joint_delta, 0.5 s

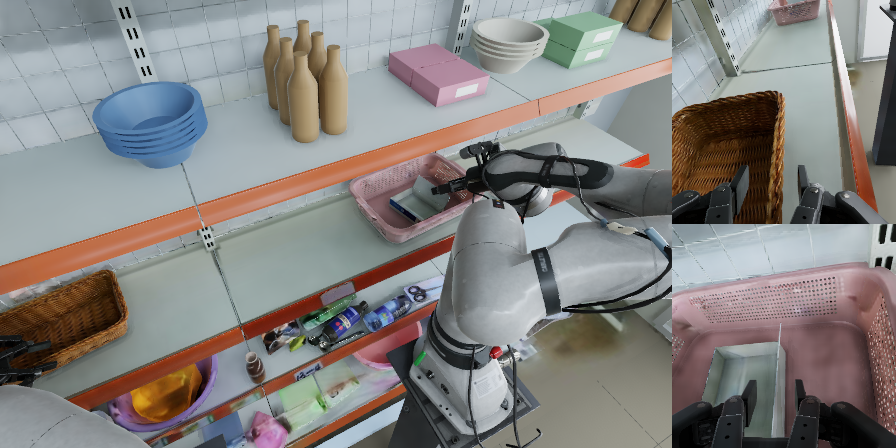R joints 49 -66 -114 -143 -38 162 -47, 420 -589 75, 66 34 -67, 21 -94 -28, 38. L joints -48 -80 110 -136 33 117 112, 353 455 80, 24 -82 -51, -97 -15 -20, 48. Camera -223 75 839, 62 -31 -72, -44 -90 0

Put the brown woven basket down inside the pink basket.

R514489485505497513495499 L491505518489515535504499
